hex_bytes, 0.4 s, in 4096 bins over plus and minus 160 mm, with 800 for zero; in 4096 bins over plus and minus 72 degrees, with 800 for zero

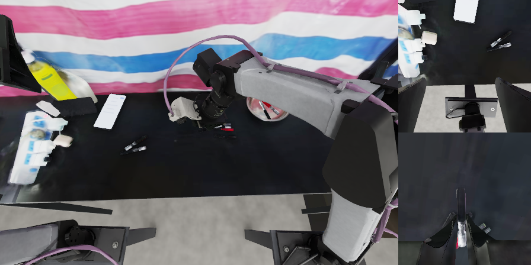R 25 497 276, -39 92 -7, -28 -4 96, 10. L -354 245 228, 0 88 48, 100 -1 1, 87. Camera 551, -1 89 46, 100 1 0

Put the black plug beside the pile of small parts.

8657FBA207CF7D88DEFFF800800800800800800000
